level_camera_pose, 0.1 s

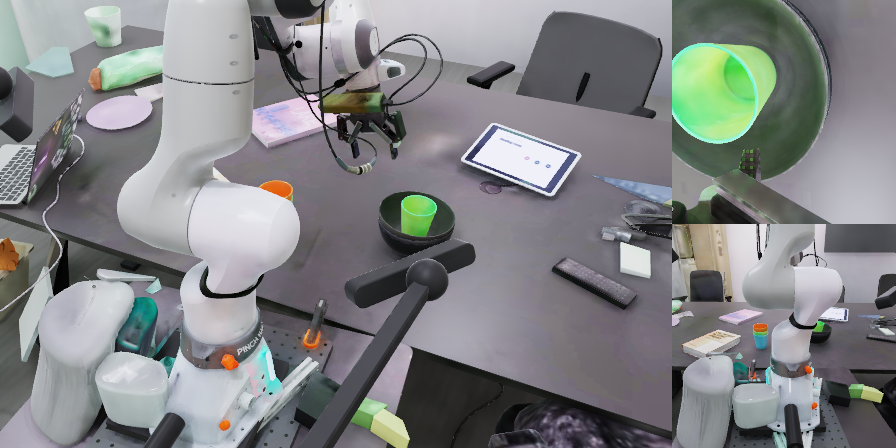R 90 699 1158, 20 97 -12, -88 23 41, 89. Camera 899, 0 61 80, 100 0 0
R522675539520597488412523541089

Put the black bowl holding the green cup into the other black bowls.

hold
